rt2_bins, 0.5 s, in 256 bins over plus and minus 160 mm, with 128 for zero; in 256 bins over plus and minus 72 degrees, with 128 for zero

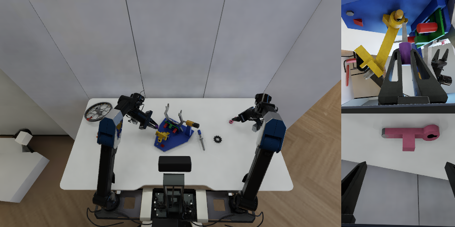R 464 -390 65, 45 29 -84, -55 84 0, 96. L 364 105 96, -12 -70 -70, 94 -31 15, 14. Camera -139 4 951, 57 2 -82, 2 -100 -1

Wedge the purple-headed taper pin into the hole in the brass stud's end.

0 128 128 128 128 128 128 1 125 114 128 130 138 136 255
